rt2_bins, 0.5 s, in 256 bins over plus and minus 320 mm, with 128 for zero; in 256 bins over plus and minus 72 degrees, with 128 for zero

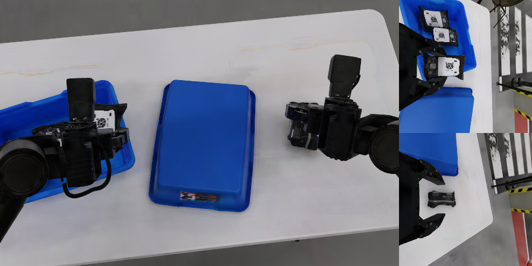R 519 -313 119, 51 -14 -85, -25 -97 1, 89. L 510 158 126, 50 -1 -87, -2 -100 -1, 64. Camera 146 -15 1016, 36 -4 -93, -10 -100 0

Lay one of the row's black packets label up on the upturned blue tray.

0 127 128 137 128 128 128 33 140 79 129 128 128 120 198
